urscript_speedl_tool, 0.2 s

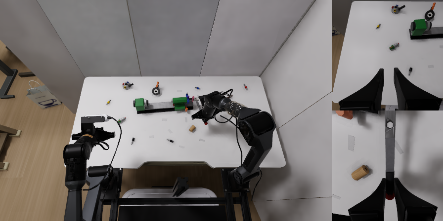R 214 934 428, 2 100 1, 96 -2 27, 13. L -285 754 294, -3 77 64, 100 0 5, 16. Camera 1012, 0 89 46, 100 0 0

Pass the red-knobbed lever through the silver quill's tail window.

speedl(in_tool([0.027, -0.002, 0.002, 0.00, 0.00, 0.00]), a=5) # right
rq_move(255) # right
speedl(in_tool([0.000, 0.000, 0.000, 0.00, 0.00, 0.00]), a=5) # left
rq_move(213) # left
